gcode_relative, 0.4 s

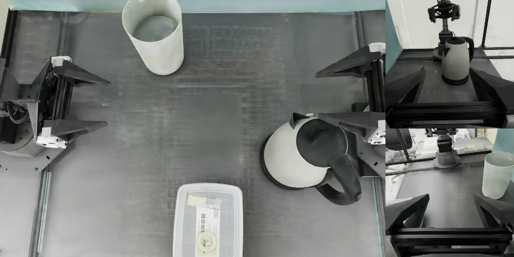R 6 -192 331, 4 98 -19, 99 -6 -9, 63. L -7 178 315, -2 -100 0, -100 2 2, 64. Camera -167 -3 804, 23 5 -97, 2 -100 -5

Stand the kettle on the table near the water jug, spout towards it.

T1 G91 G1 X-10.5 Y-1.1 Z-7.7 A-8.3 B0.5 C-8.4 S63.3
